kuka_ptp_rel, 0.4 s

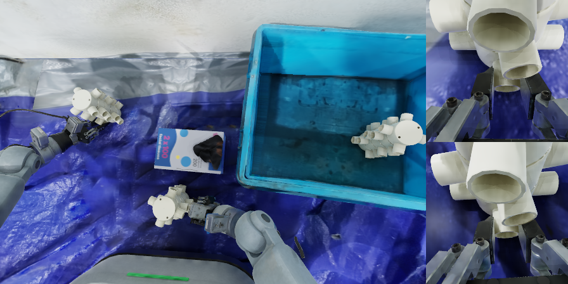R joints -74 57 -10 80 -10 5 -33, 190 -34 13, 12 70 -70, 99 -17 0, 23. L joints 53 -60 -13 -42 -9 -9 39, 489 313 13, 57 -46 -68, -63 -78 0, 23. Camera 305 -199 791, 13 11 -99, 2 -99 -11

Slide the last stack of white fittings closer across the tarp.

R: PTP_REL {A1 -0.15, A2 -0.10, A3 0.01, A4 0.44, A5 -0.07, A6 -0.50, A7 -0.06}
R: GRIP(0.0)
L: PTP_REL {A1 0.32, A2 0.21, A3 -0.15, A4 -0.71, A5 -0.13, A6 0.40, A7 0.00}
L: GRIP(0.0)
